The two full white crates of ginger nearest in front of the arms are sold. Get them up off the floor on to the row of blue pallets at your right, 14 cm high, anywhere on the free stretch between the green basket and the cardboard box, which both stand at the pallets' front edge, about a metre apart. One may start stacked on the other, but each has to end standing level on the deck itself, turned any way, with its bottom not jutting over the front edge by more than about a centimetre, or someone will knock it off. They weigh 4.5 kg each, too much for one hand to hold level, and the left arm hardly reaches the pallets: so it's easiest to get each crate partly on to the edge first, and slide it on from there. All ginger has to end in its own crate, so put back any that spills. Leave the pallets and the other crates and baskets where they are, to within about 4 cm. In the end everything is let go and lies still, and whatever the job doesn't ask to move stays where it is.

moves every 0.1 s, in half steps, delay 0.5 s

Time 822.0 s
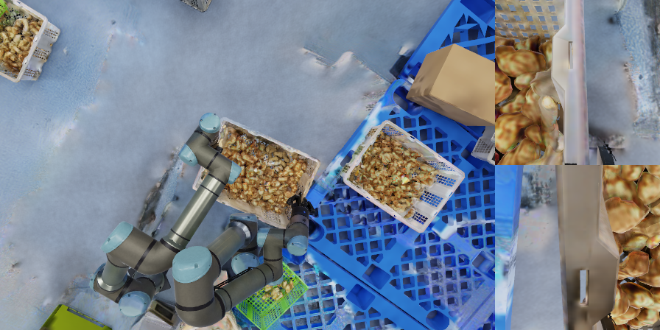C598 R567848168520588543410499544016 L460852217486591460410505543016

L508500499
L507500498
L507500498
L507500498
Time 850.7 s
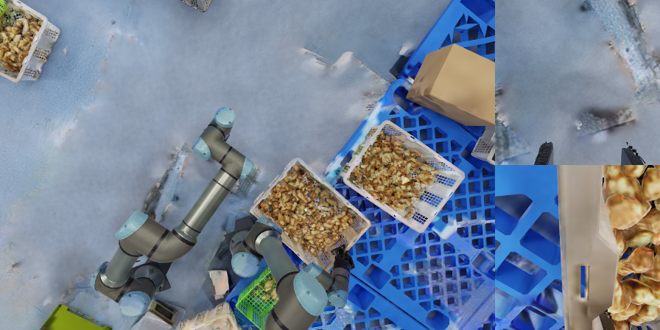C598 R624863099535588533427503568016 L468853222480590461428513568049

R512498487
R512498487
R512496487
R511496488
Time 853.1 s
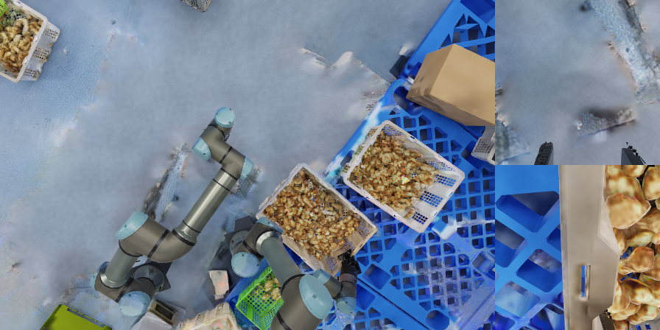C598 R631862093535587534426503567016 L468853222480590461428513568049

R513496489498498499490
R514496488
R514496488
R514498488
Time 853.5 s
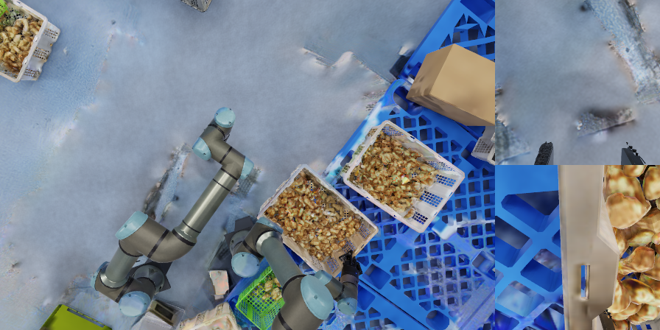C598 R633862092535587534426503567016 L468853222480590461428513568049

R514498488
R514496488
R514496488
R513496489
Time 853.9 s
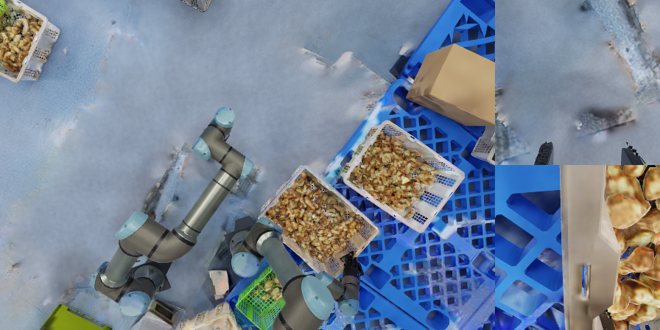C598 R634862091534587534426503567016 L468853222480590461428513568049

R513496489
R510496490
R510496490
R510498490
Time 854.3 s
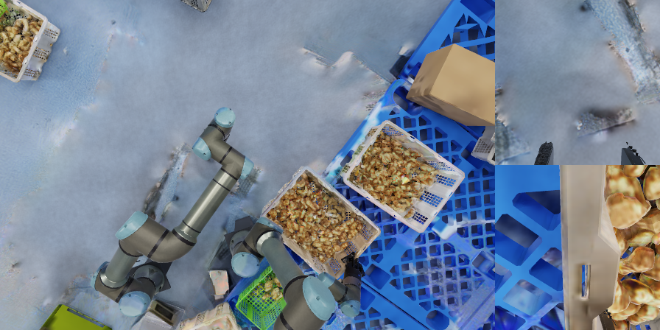C598 R635862090534587534426503567016 L468853222480590461428513568049

R510496490
R510498490
R510496490
R511496488
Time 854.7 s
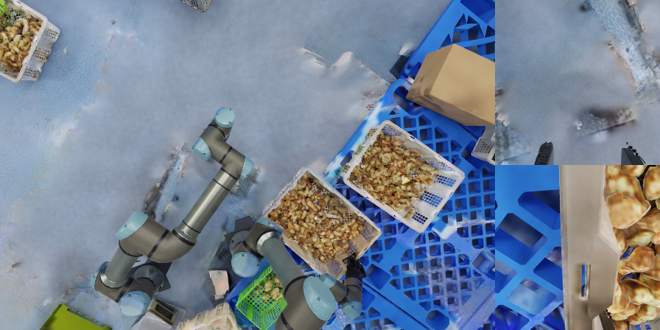C598 R637861089534587534425503567016 L468853222480590461428513568049

R510496490
R509498492
R509498492
R510496490
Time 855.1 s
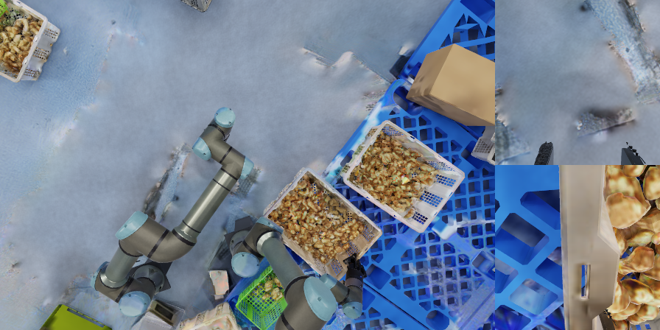C598 R637861089534587534425503567016 L468853222480590461428513568049

R510496490
R510496490
R510496490500498500490
R510496490
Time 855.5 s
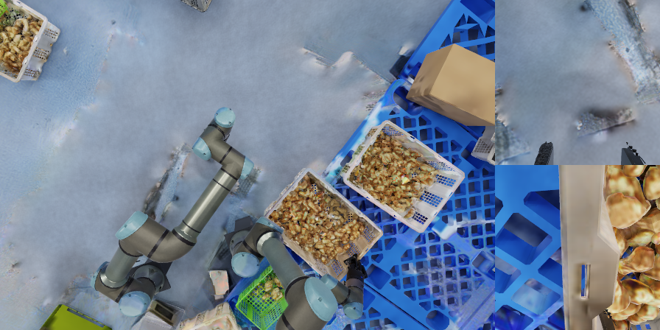C598 R638861088534587534425503567016 L468853222480590461428513568049

R510496490
R508498493
R508498493
R506498495
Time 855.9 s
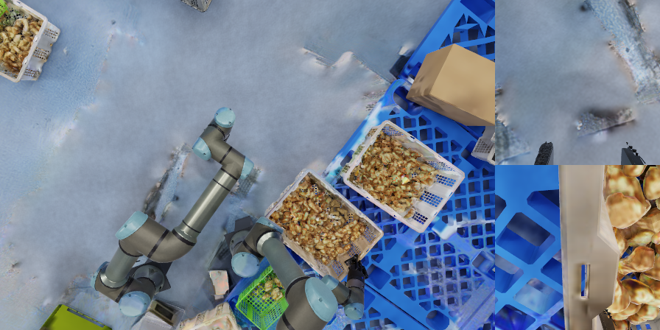C598 R639861087534587534425503567016 L468853222480590461428513568049

R505498494
R505496494
R505496494
R505496494
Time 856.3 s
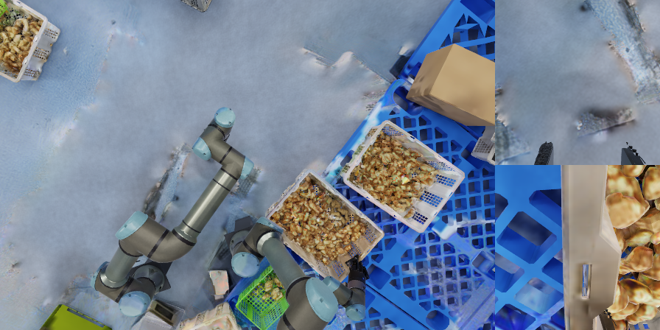C598 R640861087533587535425502566016 L468853222480590461428513568049

R505496494
R506496495
R508496493
R509496492
R511496491
R513496489
R514496488
R514496488
R515496489
R515496489
R515496489
R514496488
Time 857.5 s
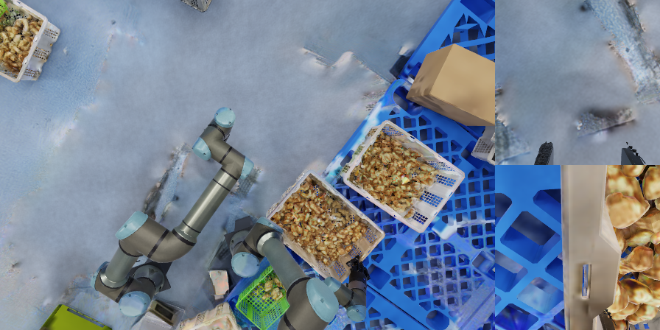C598 R641861086533587535425502566016 L468853222480590461428513568049

R514496488
R514496488
R515496489
R517496487
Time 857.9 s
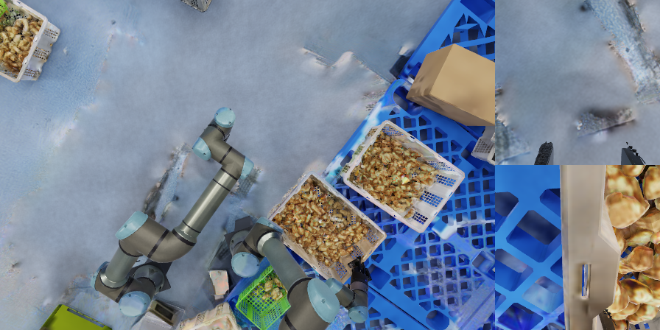C598 R643861085533587535425502566016 L468853222480590461428513568049

R515496489
R514496488
R514496488
R517496487498498499490
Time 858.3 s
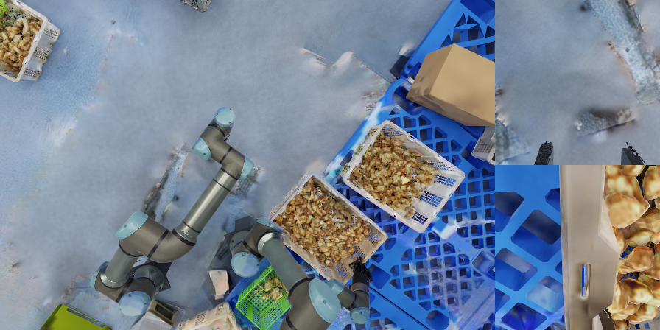C598 R644861084533587535425502566016 L468853222480590461428513568049

R517496487
R517494487
R513496489
R515496489
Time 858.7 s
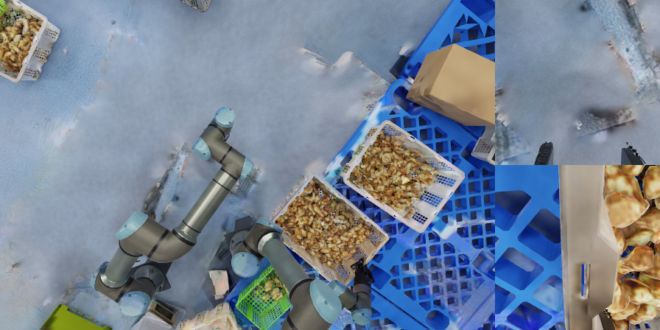C598 R646860083533587535425502566016 L468853222480590461428513568049

R515496489
R517496487
R515496489
R515496489
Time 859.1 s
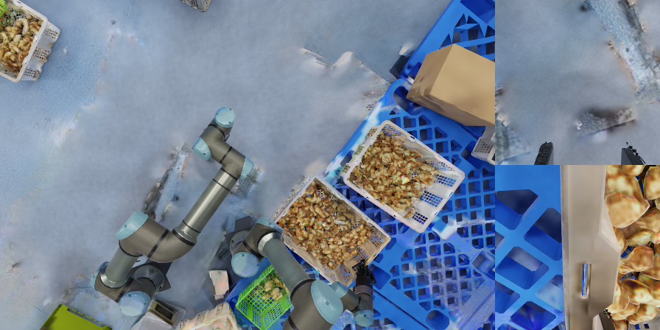C598 R648860081533588535424502565016 L468853222480590461428513568049

R515494489
R517494487
R515496489
R517496487
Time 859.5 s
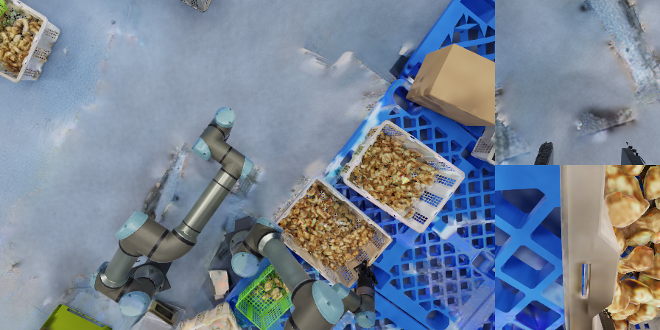C598 R650860080533588535424502565016 L468853222480590461428513568049

R515496489
R517494487
R515494489498498499490
R515494489
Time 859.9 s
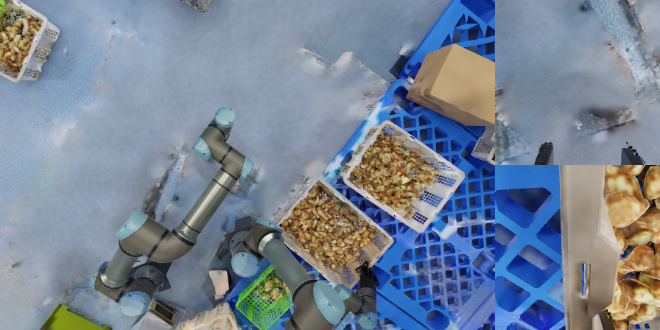C598 R652860079533588535424502565016 L468853222480590461428513568049

R515496489
R517496487
R517496487
R517494487
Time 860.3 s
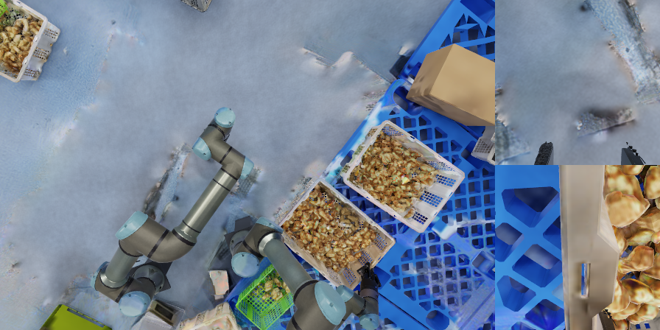C598 R654860078533588535424502565016 L468853222480590461428513568049

R515494489
R515494489
R515494489
R515496489
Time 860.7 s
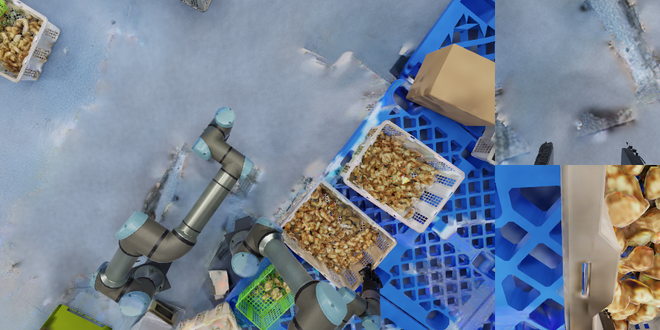C598 R656860076533588536424502565016 L468853222480590461428513568049

R518494489
R518496489
R518494489
R515494489
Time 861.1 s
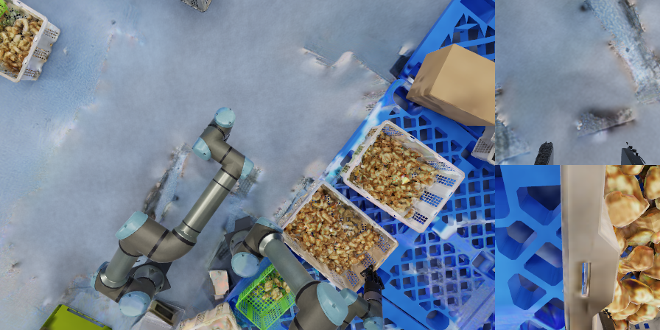C598 R657859075532588536424502565016 L468853222480590461428513568049

R515494489
R517494487
R517496487
R517496487
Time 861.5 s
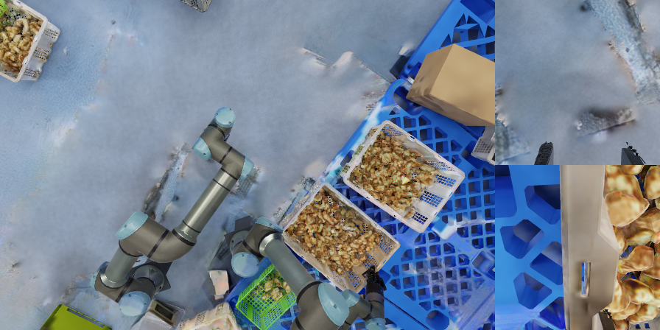C598 R660859074533588536424502564016 L468853222480590461428513568049

R515498489498498499490
R517498487
R517498487
R515502489500500500490
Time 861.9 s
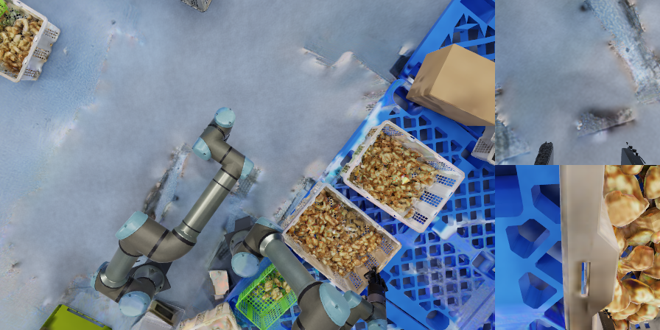C598 R662859072532588536424502564016 L468853222480590461428513568049

R515502489
R511500491
R511498491
R510500493
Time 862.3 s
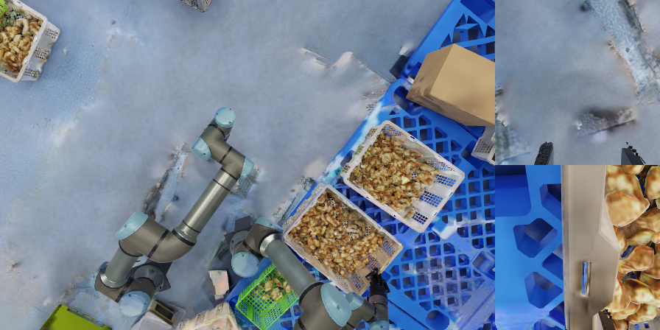C598 R664859071532588536423502564016 L468853222480590461428513568049

R511500491500500500490
R511500491
R511498491
R510500490
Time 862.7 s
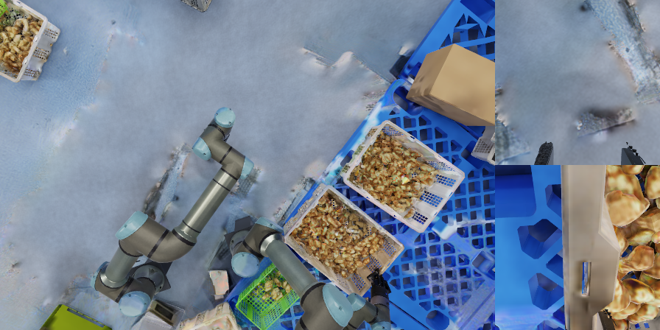C598 R665860070532588536423501564016 L468853222480590461428513568049

R509498492
R509500492
R509498492
R509498492500500500490
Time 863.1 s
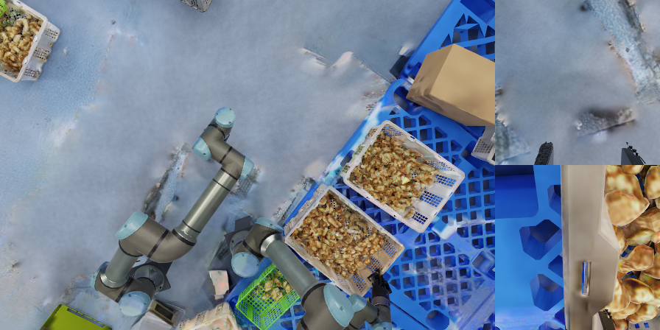C598 R666860069531588537423501564016 L468853222480590461428513568049

R509498492
R509498492
R508498493
R508496493
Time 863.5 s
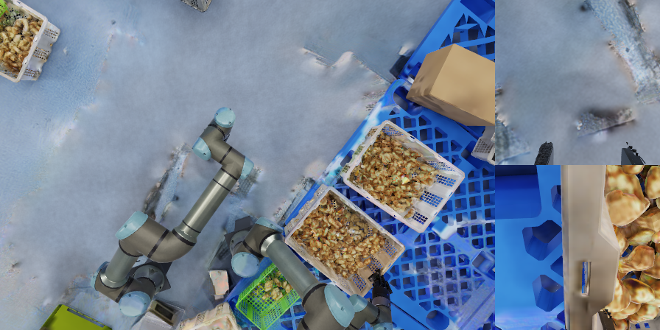C598 R667861068531588537423500564016 L468853222480590461428513568049

R509498492
R509498492
R509498492
R509496492
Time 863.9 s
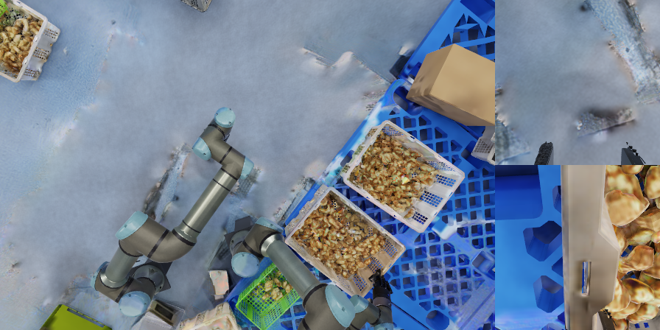C598 R668862068530588537423500564016 L468853222480590461428513568049

R509496492
R508496493
R504496495
R504496495
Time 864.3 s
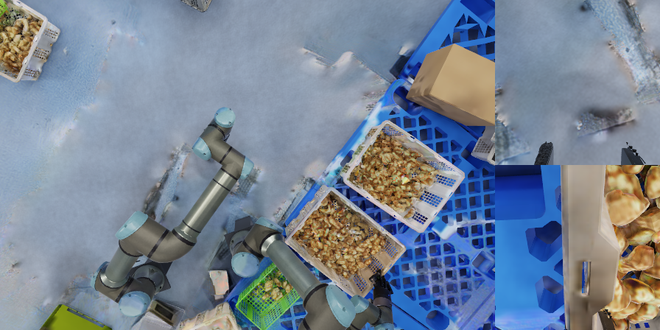C598 R668862068530588537423500564016 L468853222480590461428513568049

R504496495
R504496495
R504496495
R504496495
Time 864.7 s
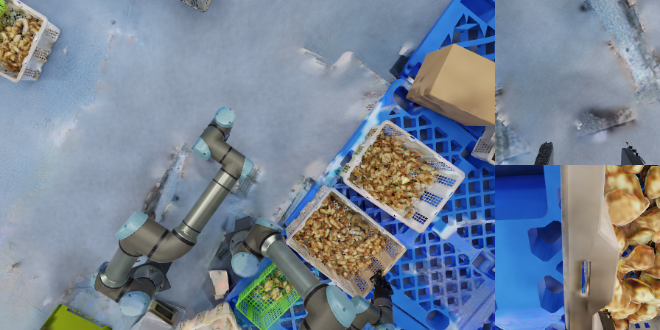C598 R669862067530588537423500564016 L468853222480590461428513568049

R504496495
R504498495
R505498494
R505500494500500500490
R505502494
R505502494
R506502495
R506502495
R506502495500500500490
R506502495
R506502495
R505502494
R505502494500500500490
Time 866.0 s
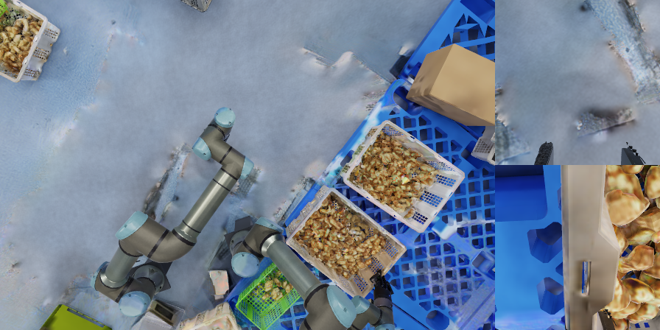C598 R669863067530588538423499564016 L468853222480590461428513568049

R505502494
R505502496
R505502496
R506502495500500500490
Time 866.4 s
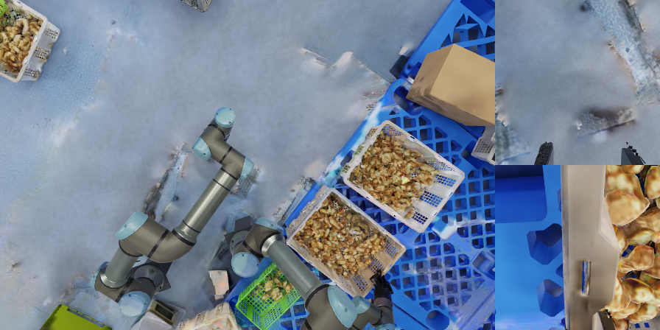C598 R670864067529588538423498564016 L468853222480590461428513568049

R505502494
R504502495
R504502495500500500490
R506504495
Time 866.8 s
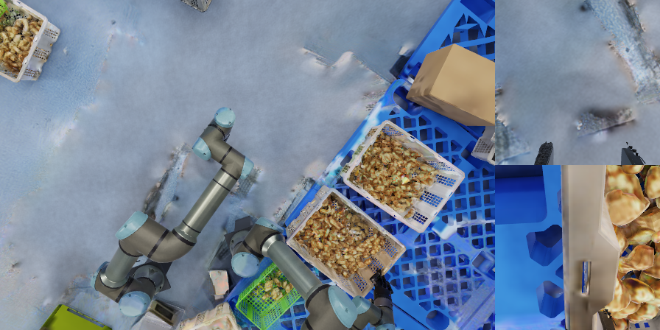C598 R670864066529588539423497564016 L468853222480590461428513568049

R506504495
R504502495
R504502495500500500490
R504502495
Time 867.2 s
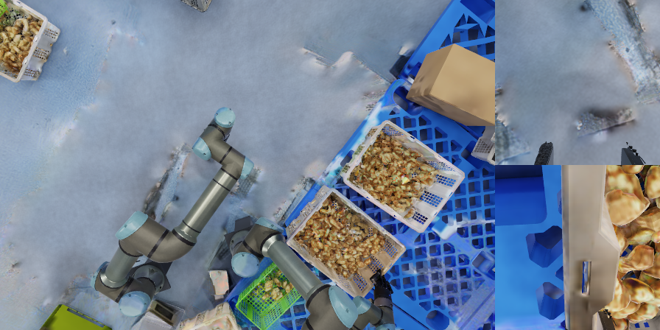C598 R670865066528588539423497564016 L468853222480590461428513568049

R504504495
R504502495
R504504495502500501490
R504504495
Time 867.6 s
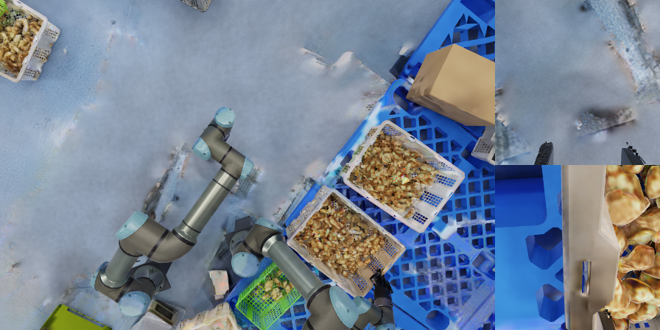C598 R670866066528588540423496564016 L468853222480590461428513568049

R504504495
R504504495
R504504495
R504504495
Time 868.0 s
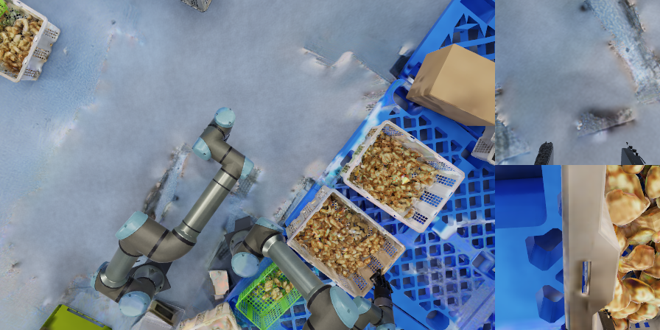C598 R670867066528587540423495564016 L468853222480590461428513568049

R500500500
hold
R497500500
hold
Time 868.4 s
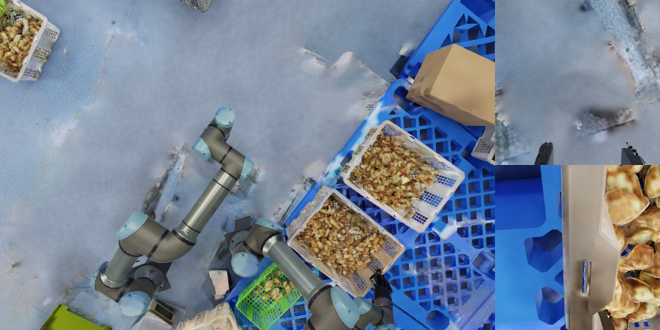C598 R671868066527587541423494563016 L468853222480590461428513568049

hold
R497500500502500501532
R499498502502500501532
R499496502502500501532
R498496499499500502523
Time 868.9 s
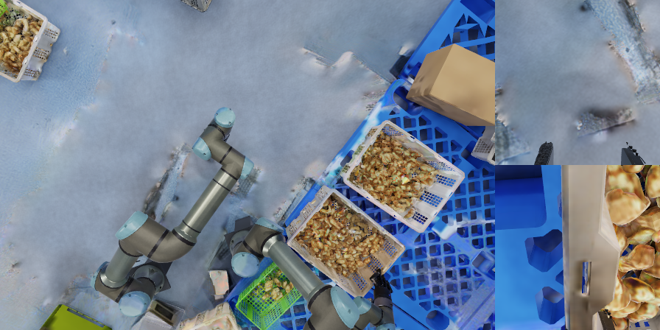C598 R671868066527587541423494564016 L468853222480590461428513568049

R498486499499500502510
R498476499
R498458499
R497450500
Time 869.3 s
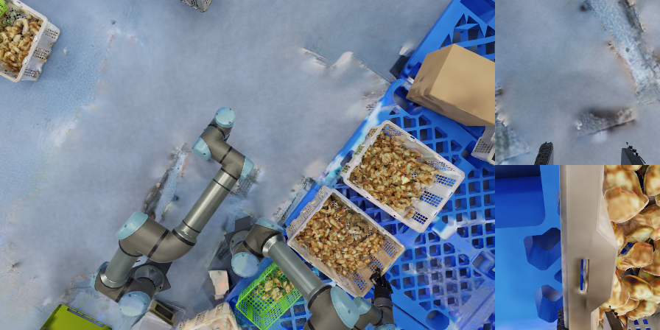C598 R671867066527587541423494564031 L468853222480590461428513568049

R498432499
R500424500
R500416500
R497418500
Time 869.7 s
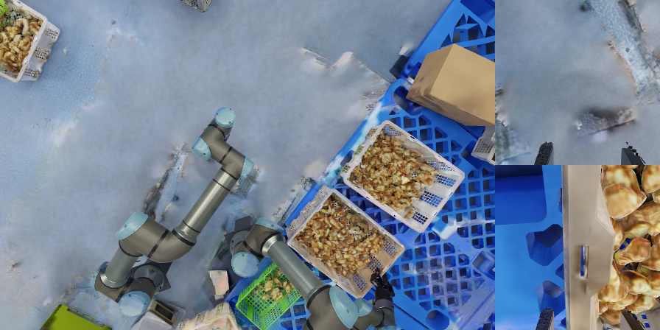C598 R671864066527587541423494564047 L468853222480590461428513568049

R497448500
R498480499
R498504499
R498506499
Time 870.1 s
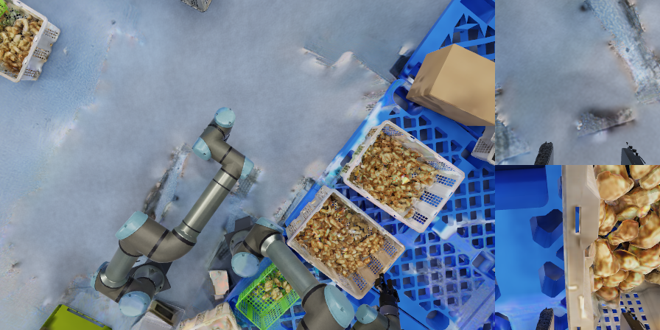C598 R671851066527587541423494564047 L468853222480590461428513568049

R497506500
R497506500
R497504500
R499504502
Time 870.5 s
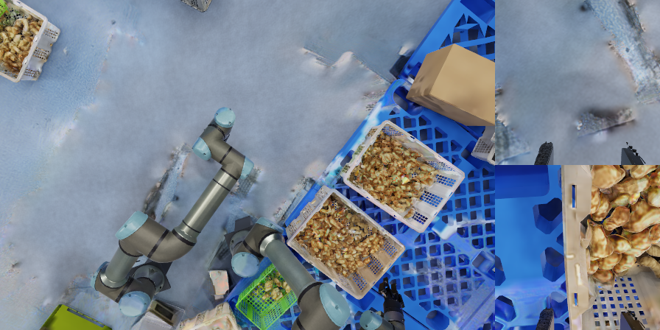C598 R671842066527587541423494564047 L468853222480590461428513568049

hold
hold
hold
hold
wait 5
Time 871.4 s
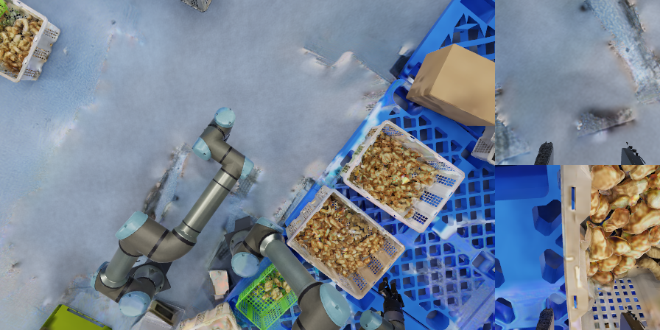C598 R670843066527587541423494564047 L468853222480590461428513568049

hold
hold
hold
hold
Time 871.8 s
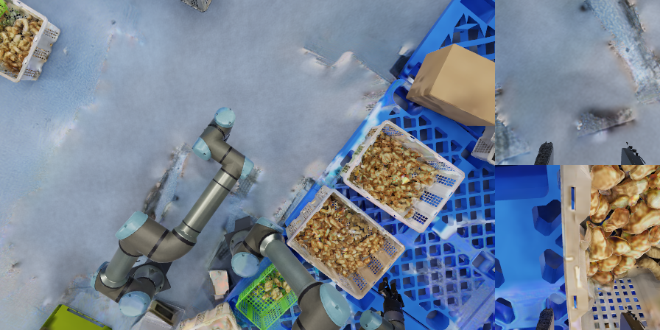C598 R670843066527587541423494564047 L468853222480590461428513568049

hold
hold
hold
hold
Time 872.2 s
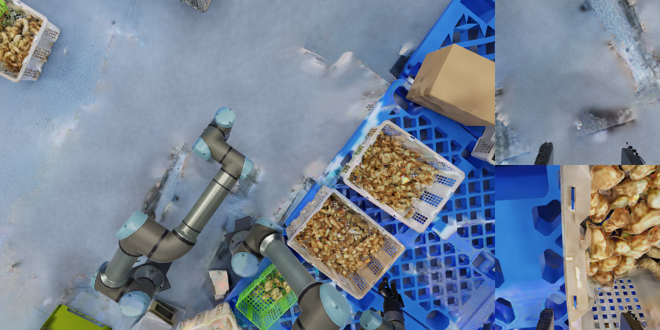C598 R670843066527587541423494564047 L468853222480590461428513568049

done
